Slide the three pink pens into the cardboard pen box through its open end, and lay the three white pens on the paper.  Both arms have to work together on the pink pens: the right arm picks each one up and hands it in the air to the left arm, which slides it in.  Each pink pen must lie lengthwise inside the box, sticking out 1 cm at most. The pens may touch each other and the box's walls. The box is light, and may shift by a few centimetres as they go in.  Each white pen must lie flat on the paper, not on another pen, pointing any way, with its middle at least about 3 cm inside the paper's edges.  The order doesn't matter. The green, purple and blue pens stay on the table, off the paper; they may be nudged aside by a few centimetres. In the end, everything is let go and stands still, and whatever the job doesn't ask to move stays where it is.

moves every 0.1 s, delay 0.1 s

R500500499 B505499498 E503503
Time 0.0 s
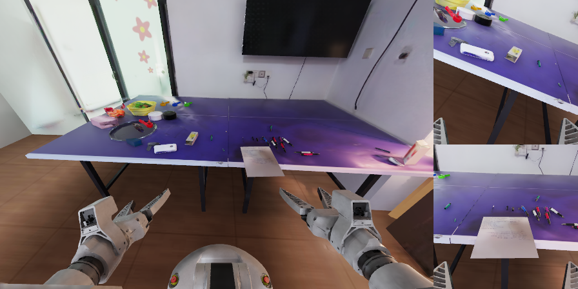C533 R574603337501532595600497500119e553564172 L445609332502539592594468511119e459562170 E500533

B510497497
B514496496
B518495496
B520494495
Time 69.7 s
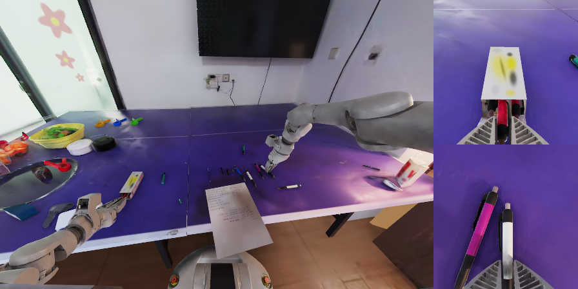C532 R577649413488596524589500546009e591538319 L393646361497550587600500504013e405575207 E500533

R499500501500499500492 L501502501
R499494501500499500492 L501502499500500500514
R500489501 L501502499500500500510
R500477501 L501501499500501500508
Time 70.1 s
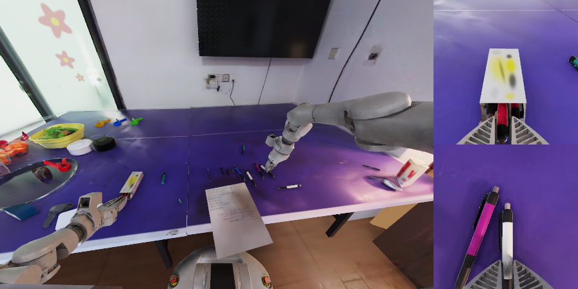C532 R577649413488596524589500546009e591538319 L393646362497550587600500504018e405575208 E500533

R501468501 L501501498
R501471503 L501499487
R500479503 L501498478498500500500
R499488502 L502498482
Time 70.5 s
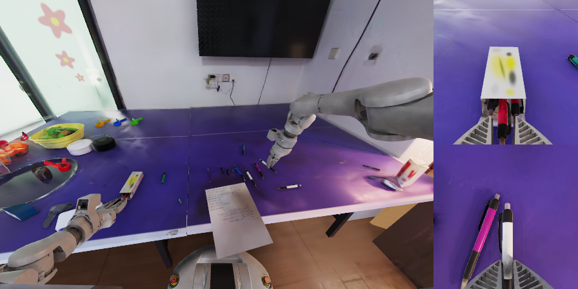C532 R578640413488596523589500547009e593532319 L393646359497550587600500503021e406574206 E500533

R499494502e502502499 L503500484
R499497501e501503499 L501499484
R502503497 L502498485499500500500
R501501499 L503498488
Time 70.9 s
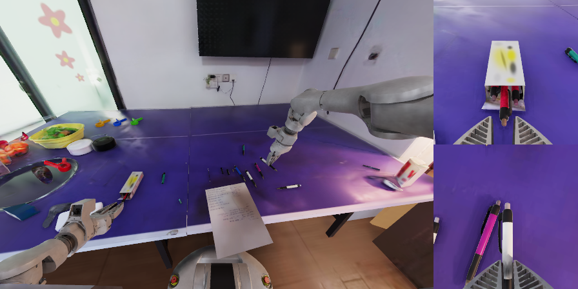C532 R577637414488596524589500547009e594531319 L393646354497551586600501504021e407572201 E500533

L502499492
L501500495498509514478
L501500498498518528478
L505500500498526538495
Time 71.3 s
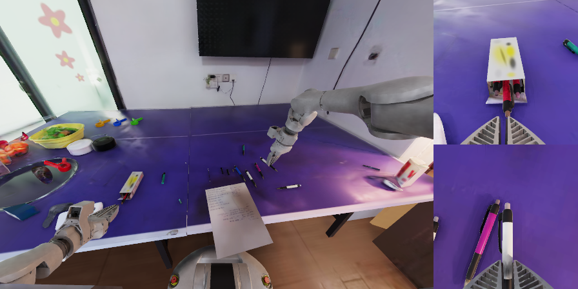C532 R577637414488596524589500546009e594531319 L392645351495552585599514496003e404567199 E500533

L504502499497529544500
L505502498497530546500
L505502498497530545500
L505504497497528542500
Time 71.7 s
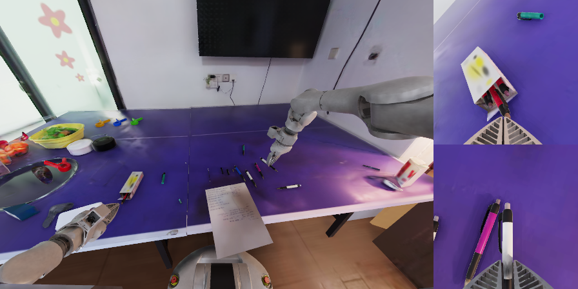C532 R577637413488596524588500547009e594531319 L392643352496552585563568462000e393555205 E500533

L504505497497526539500
L504505496497519529500
L502505496497514521500
L502506497499507511500
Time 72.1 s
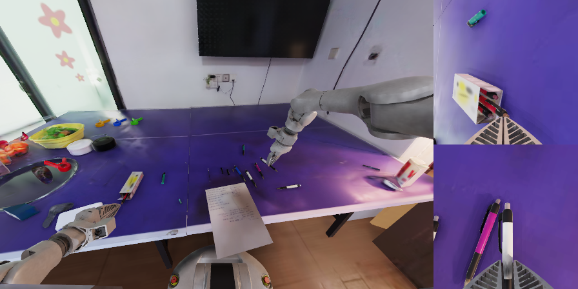C532 R577637413488596524588500547009e594531319 L393644352497553585509585448000e385545213 E500533

L501507499499502503500
L499507499
L499506501
L500508499
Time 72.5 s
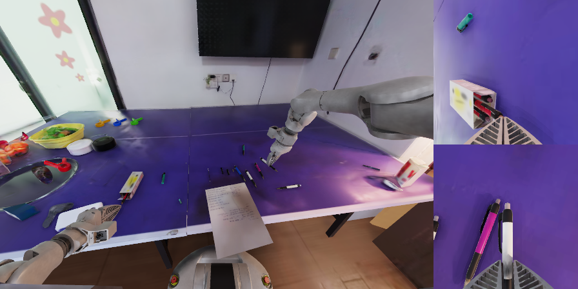C532 R577637413488596524588500547009e594531319 L394645352497553585502585447000e384544216 E500533

L499507500
L499504500
hold
hold
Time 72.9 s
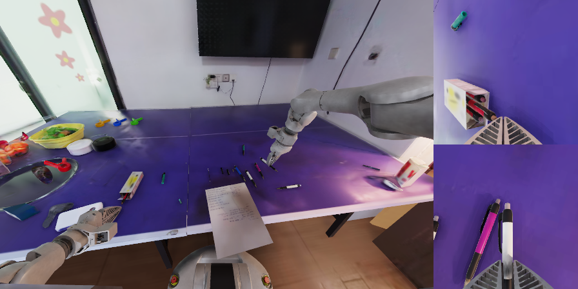C532 R577637413488596524588500547009e594531319 L393647351497553584502585447000e384545217 E500533

hold
R496500496 L502501502
R492500492500499499492 L503501504
R483500484500497500492 L504501507
R477499480500496501492 L504502509
